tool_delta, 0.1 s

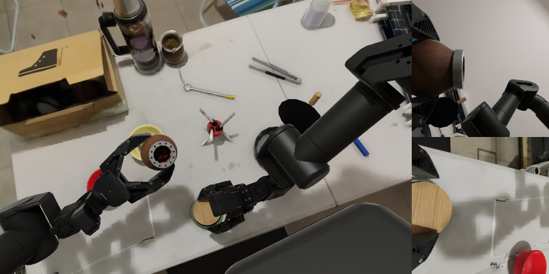R -4 817 47, -61 77 -21, -32 0 95, 79. L -94 589 165, 79 -14 59, 58 45 -68, 80. Camera 862, 0 95 31, 100 0 0

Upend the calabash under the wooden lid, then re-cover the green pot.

R498499502500500500459 L500500500500500500459
